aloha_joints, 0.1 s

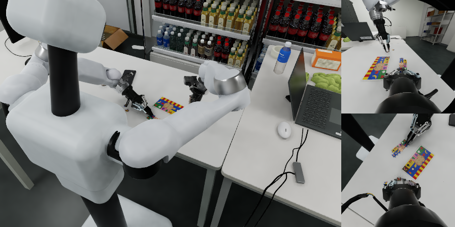R joints 30 65 -94 59 29 7 -66, 553 -127 24, -13 19 -97, 84 54 -1, 23. L joints -14 -52 90 -63 -65 -24 54, 486 58 9, -13 -86 -50, -99 15 0, 8. Camera -308 -466 978, 62 32 -71, 46 -89 0
[-0.236, -0.909, 1.575, -1.103, -1.130, -0.427, 0.944, 0.09, 0.529, 1.141, -1.641, 1.035, 0.499, 0.118, -1.155, 0.26]

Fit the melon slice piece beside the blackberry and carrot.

[-0.236, -0.909, 1.575, -1.103, -1.130, -0.427, 0.944, 0.09, 0.565, 1.081, -1.632, 1.225, 0.548, -0.126, -1.072, 0.23]
